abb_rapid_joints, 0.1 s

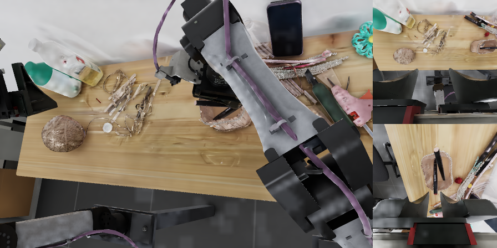R joints 34 124 117 -78 -25 -51, 321 -41 130, -17 39 -91, 98 -3 -20, 31. L joints 11 86 110 -87 6 9, 279 353 310, 46 -1 -89, 1 -100 2, 87. Camera 136 -211 703, 20 43 -88, 8 -90 -42
T_ROB_R: MoveAbsJ [33.8,124.1,116.6,-77.7,-24.6,-51.2], vmax, fine, tool0;
T_ROB_R: g_MoveTo 30.7;
T_ROB_L: MoveAbsJ [11.3,86.3,109.9,-86.7,5.8,9.0], vmax, fine, tool0;
T_ROB_L: g_MoveTo 87.0;

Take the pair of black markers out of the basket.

T_ROB_R: MoveAbsJ [34.7,125.9,118.0,-78.3,-23.0,-50.6], vmax, fine, tool0;
T_ROB_R: g_MoveTo 31.3;
